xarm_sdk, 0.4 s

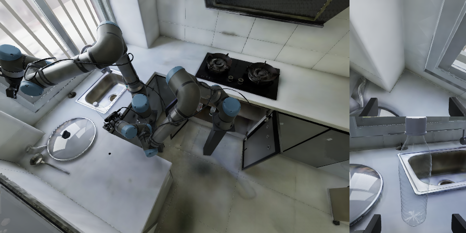R -92 530 855, 51 75 -42, 82 -57 0, 87. L -77 987 1101, -11 63 -77, 98 18 0, 87. Camera -551 0 1698, 51 7 -86, 7 -100 -4
right.set_servo_cartesian([-92.1, 529.7, 855.4, -179.5, -65.1, 55.0])
right.set_gripper_position(847)
left.set_servo_cartesian([-77.1, 987.0, 1101.2, -180.0, -40.0, 100.1])
left.set_gripper_position(849)

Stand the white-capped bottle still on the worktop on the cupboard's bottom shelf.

right.set_servo_cartesian([-81.3, 541.8, 861.1, -180.6, -64.8, 55.5])
right.set_gripper_position(849)
left.set_servo_cartesian([-77.1, 987.0, 1101.2, -180.0, -40.0, 100.2])
left.set_gripper_position(850)
